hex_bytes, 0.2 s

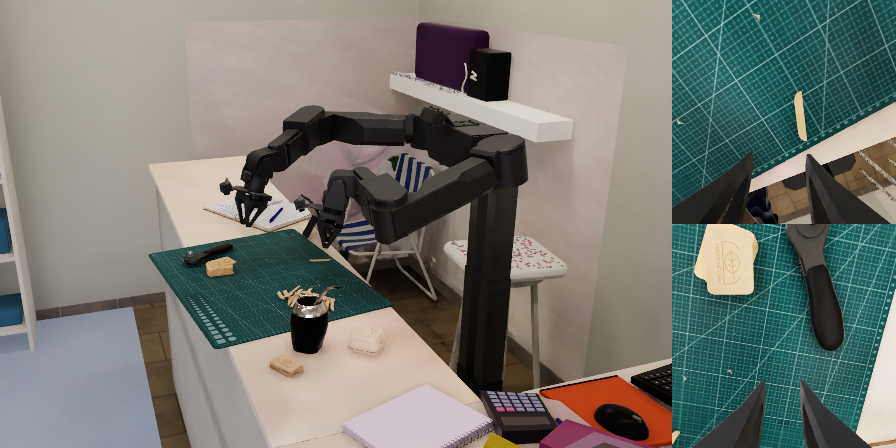R -251 673 1863, -24 95 -18, -62 -1 79, 27. L -25 701 1785, -20 98 4, 8 -2 100, 41. Camera 772, 0 34 94, 100 0 0

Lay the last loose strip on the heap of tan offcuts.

7F87F081C800800800B8883184F81A81C7DD7DA998
